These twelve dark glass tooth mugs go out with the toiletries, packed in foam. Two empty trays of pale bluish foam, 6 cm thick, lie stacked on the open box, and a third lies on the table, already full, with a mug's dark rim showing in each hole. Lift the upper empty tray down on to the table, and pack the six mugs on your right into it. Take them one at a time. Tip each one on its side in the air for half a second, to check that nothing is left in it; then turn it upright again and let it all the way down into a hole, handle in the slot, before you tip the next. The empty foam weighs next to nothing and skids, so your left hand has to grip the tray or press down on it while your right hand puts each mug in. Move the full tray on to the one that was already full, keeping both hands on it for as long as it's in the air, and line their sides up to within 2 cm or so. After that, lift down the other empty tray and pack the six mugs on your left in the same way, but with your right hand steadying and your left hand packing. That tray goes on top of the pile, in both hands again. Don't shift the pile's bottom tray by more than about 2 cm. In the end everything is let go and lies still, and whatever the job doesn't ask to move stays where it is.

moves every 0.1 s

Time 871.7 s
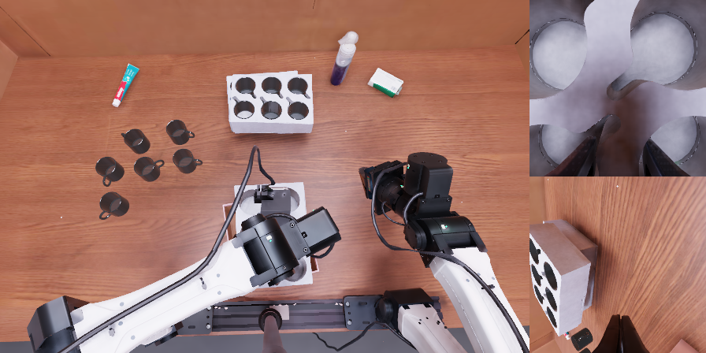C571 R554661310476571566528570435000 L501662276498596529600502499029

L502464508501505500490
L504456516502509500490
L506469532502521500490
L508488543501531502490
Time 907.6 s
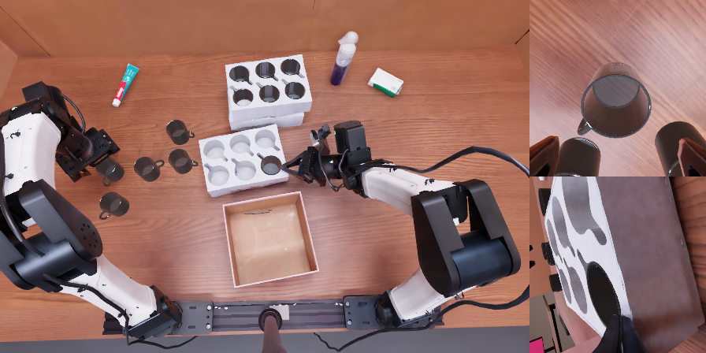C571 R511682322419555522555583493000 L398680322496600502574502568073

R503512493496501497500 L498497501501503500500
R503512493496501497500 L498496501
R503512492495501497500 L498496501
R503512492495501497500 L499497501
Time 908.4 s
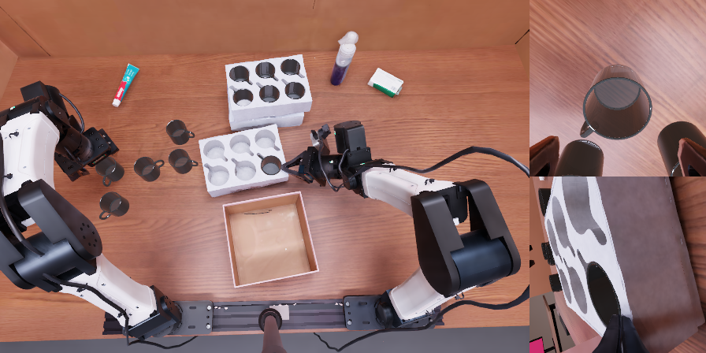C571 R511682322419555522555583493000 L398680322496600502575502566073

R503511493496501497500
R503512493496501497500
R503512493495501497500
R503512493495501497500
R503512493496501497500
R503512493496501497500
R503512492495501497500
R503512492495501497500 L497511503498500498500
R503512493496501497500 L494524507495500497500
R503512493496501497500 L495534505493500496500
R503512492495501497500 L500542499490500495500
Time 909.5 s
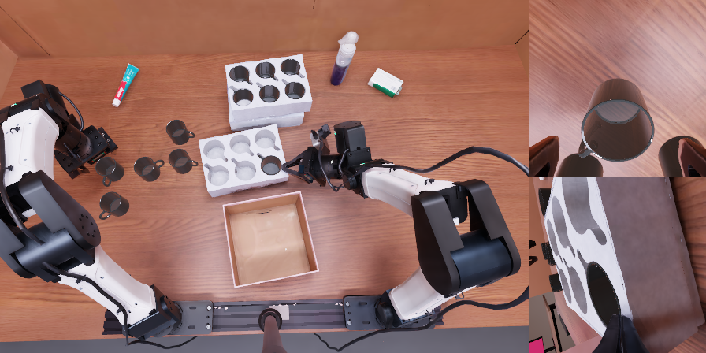C571 R511682322419555522555583493000 L396684324497600499575502566073

R503512492495501497500 L502530497493500496500
R503512493496501497500 L501517499496501498500
R503512493495501497500 L501509500
R503512492495501497500 L501508500
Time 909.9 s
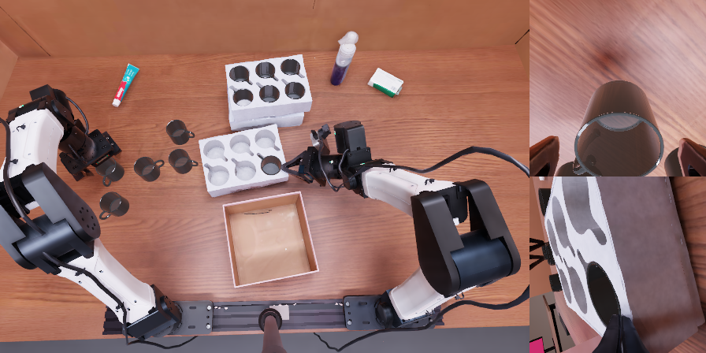C571 R511682322419555522555583493000 L396688324499600496575503566073

R503512493496501497500 L501509499
R503512493496501497500 L501509499
R503512492495501497500 L501509499
R503512492495501497500 L501507499
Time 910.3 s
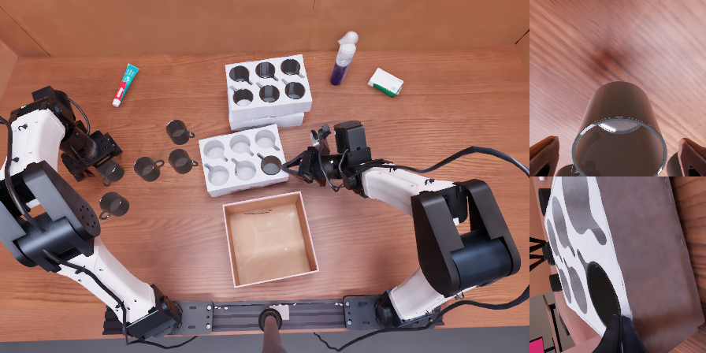C571 R511682322419555522555583493000 L396689324500600495575503566073

R503512493495501497500 L501503500499500499464
R503512493496501497500 L501501500500500500464
R503511493496501497500 L500500500500500500483
R503512492495501497500 L500500500500500500488
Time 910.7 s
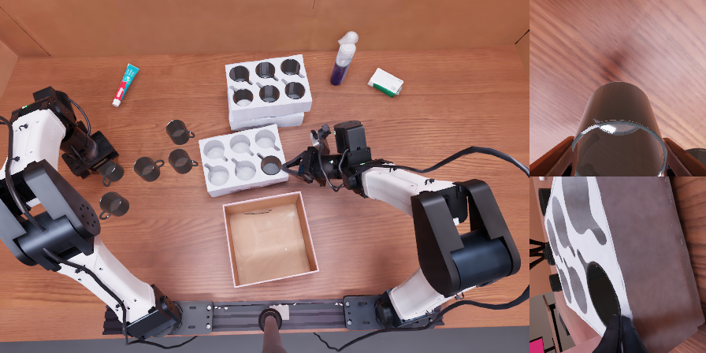C571 R511682322419555522555583493000 L396690324500600495575503566051

R503512492495501497500 L501500500500500500488
R503512493496501497500 L501500500500500500487
R503512493496501497500 L501487500503500502490
R503512492495501497500 L501474501507500503490
R503512492495501497500 L507456506517507510490
R503512493496501497500 L513438511528513516490
R503512493496501497500 L519436512533519520490
R503512492495501497500 L527445512532524522490
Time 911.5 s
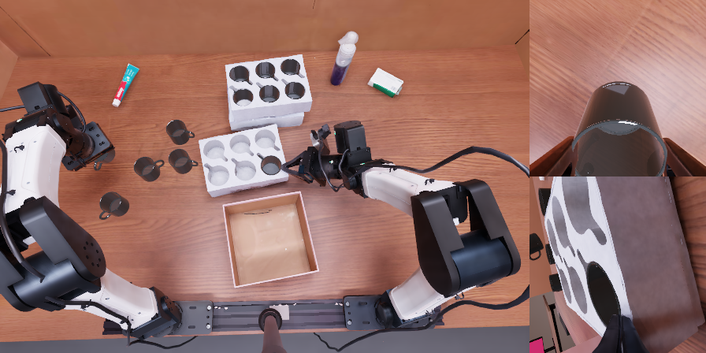C571 R511682322419555522555583493000 L397674331483594529582497557051

R503512492495501497500 L531462509528525522490
R503512493496501497500 L532473506525525523490
R503512493496501497500 L531474506525524525490
R503512493495501497500 L531471507526523526490
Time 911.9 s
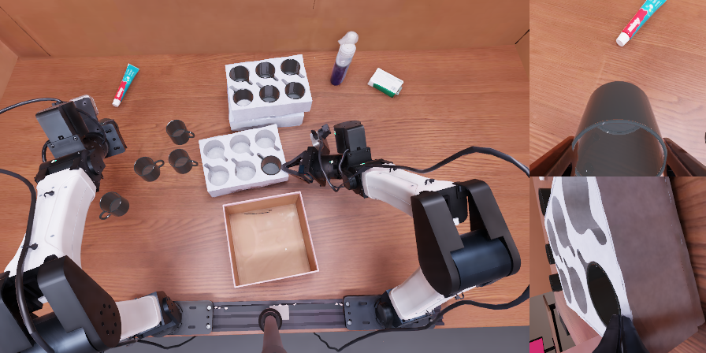C571 R511682322419555522555583493000 L404663338473571565594504535051

R503512493495501497500 L531469507527521527490
R503512493496501497500 L531471507527519528490
R503512493496501497500 L532473507527516528490
R503512493495501497500 L533476507526515528490
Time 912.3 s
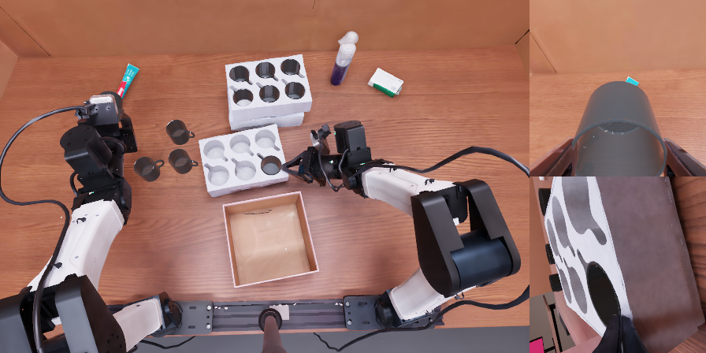C571 R511682322419555522555583493000 L412649345471528591595523523051

R503512493495501497500 L528482505521511524490
R503512493496501497500 L523495504514508520490
R503512493496501497500 L516507500505505513490
R503512493495501497500 L510510498500503507490
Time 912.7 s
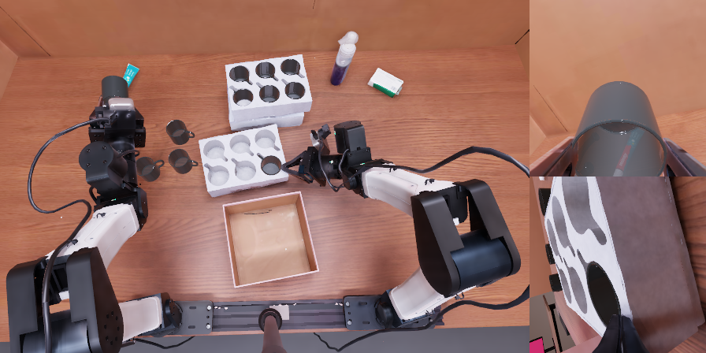C571 R511682322419555522555583493000 L417644347475505597590537522051

R503512492495501497500 L507507496499502503490
R503512493496501497500 L507503496
R503512493496501497500 L507504496
R503512493495501497500 L507504496
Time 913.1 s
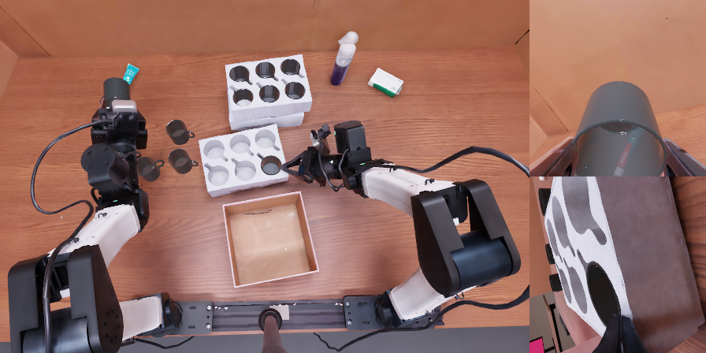C571 R511682322419555522555583493000 L418645347475505597590539521051

R503512493495501497500 L505502497
R503512493496501497500 L503499498
R503512493496501497500 L502497499
R503512493495501497500 L502497499
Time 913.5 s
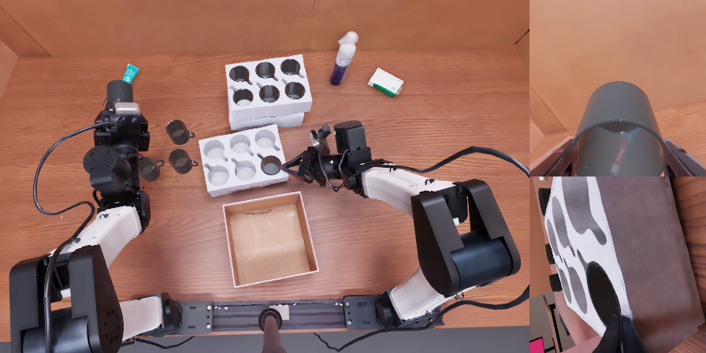C571 R511682322419555522555583493000 L419646347476506597590539520051

R503512492495501497500 L501497499
R503512493496501497500 L500497499
R503512493496501497500 L500497500
R503512493495501497500 L500496500
R503512492495501497500 L500497499
R503512493496501497500 L500497500
R503512493496501497500 L499498500
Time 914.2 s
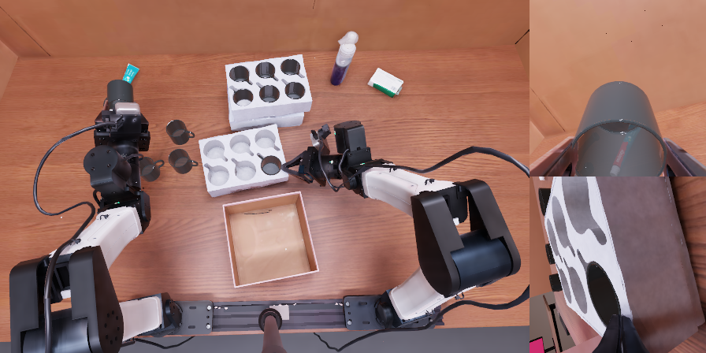C571 R511682322419555521555583493000 L419645347477505597590539520051

R503512493495501497500
R503512493495501497500
R503512493496501497500 L511502496493503502490
R503512493496501497500 L523506491487506504490
R503512493495501497500 L541506485480511509490
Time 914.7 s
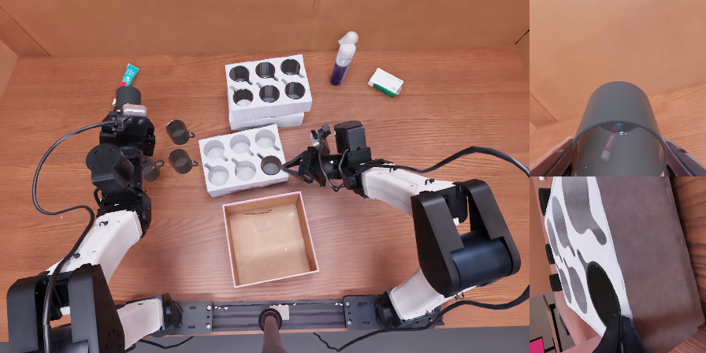C571 R511682322419555521555583493000 L424649344481518596590542510051

R503512493495501497500 L551506482476516513490
R503512493496501497500 L555504482476519516490
R503512493496501497500 L553495486479521518490
R503512493495501497500 L551491489482523518490
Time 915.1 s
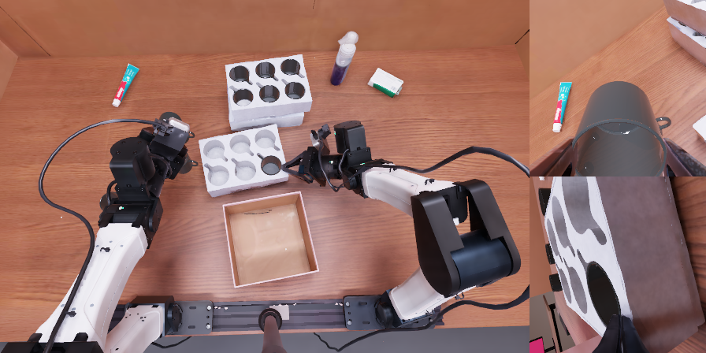C571 R511682322419555521555583493000 L444658333498551586582550472051

R503512493495501497500 L550493489482524518490
R503512493496501497500 L549495489482526518490
R503512493496501497500 L550497490482527518490
R503512493495501497500 L549502492482528518490
